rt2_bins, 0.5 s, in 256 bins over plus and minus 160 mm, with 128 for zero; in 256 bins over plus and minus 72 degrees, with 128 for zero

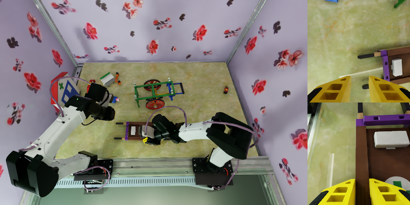R 142 40 34, 1 74 -68, 100 -2 0, 17. L 231 221 145, 27 -14 -95, -16 -98 10, 22. Camera -106 -5 847, 50 -1 -86, -1 -100 0

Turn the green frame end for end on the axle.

0 129 128 121 128 128 128 255 135 143 142 128 127 127 195
